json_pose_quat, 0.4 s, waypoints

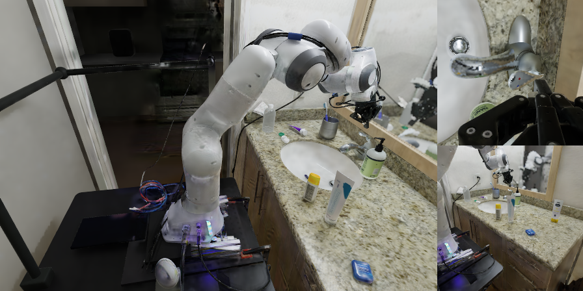R 753 217 173, 37 -2 -93, 93 -4 37, 0. Camera -47 -583 625, 14 84 -52, 99 -17 0
{"arm": {"position": [0.753, 0.217, 0.173], "rotation": [0.136, 0.709, 0.679, 0.131], "gripper": 0.000}}

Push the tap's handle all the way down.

{"arm": {"position": [0.754, 0.216, 0.173], "rotation": [0.138, 0.709, 0.679, 0.130]}}
